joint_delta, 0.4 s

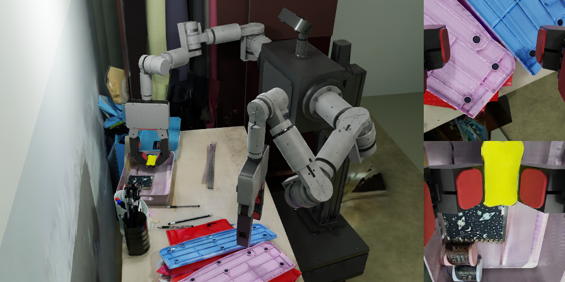R joints -1 92 20 -36 -104 -93 -31, 573 -188 49, 6 13 -99, -92 38 -1, 11. L joints -157 -60 128 -108 -79 132 -23, 383 431 172, 0 -1 -100, -69 -72 1, 106. Camera 874 1408 1261, -29 -77 -56, -94 35 0

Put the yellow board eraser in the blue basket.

R520484507473512480512492
